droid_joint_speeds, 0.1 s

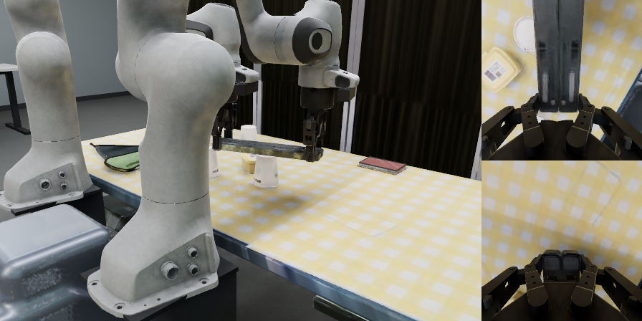R joints -10 -6 12 -155 2 148 23, 408 -237 119, 0 0 -100, -93 -38 0, 56. L joints -22 -5 -18 -153 -2 148 -15, 318 -15 118, 0 1 -100, -93 -38 0, 58. Camera -360 -764 392, 67 68 -31, 71 -70 0

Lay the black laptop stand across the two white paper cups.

[0.25, 0.01, 0.28, 0.19, 0.04, -0.17, 0.49, 0.81, 0.16, -0.45, 0.31, -0.32, -0.09, -0.13, 0.55, 0.79]
